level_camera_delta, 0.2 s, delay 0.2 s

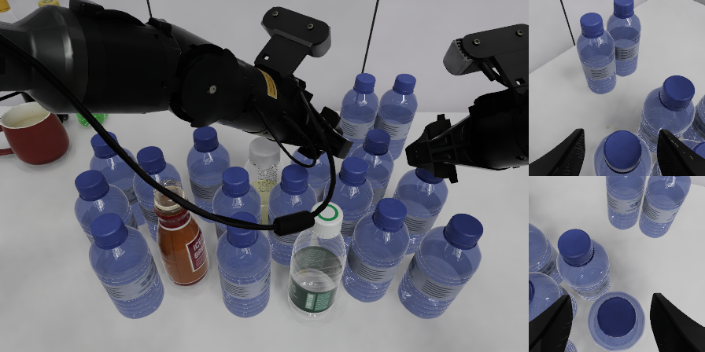R 199 261 314, -19 73 65, 96 0 27, 54. L 63 266 364, 56 62 55, 70 1 -72, 54. Camera 440, 0 70 72, 100 -1 0

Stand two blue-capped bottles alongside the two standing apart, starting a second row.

R501517501499501500499 L502514503499500499499
